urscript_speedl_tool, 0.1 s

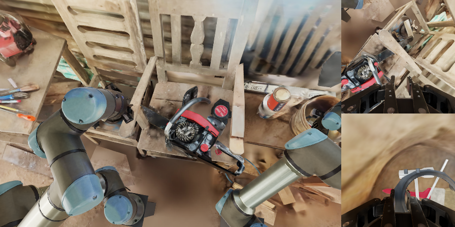R 731 1222 397, -15 98 -12, 52 18 83, 24. L -203 631 329, 1 88 48, -47 -42 78, 28. Camera 1198, -7 91 41, 100 8 0

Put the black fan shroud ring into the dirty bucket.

speedl(in_tool([-0.001, 0.003, 0.012, 0.00, 0.00, 0.00]), a=5) # right
rq_move(254) # right
speedl(in_tool([0.000, 0.000, 0.000, 0.00, 0.00, 0.00]), a=5) # left
rq_move(174) # left
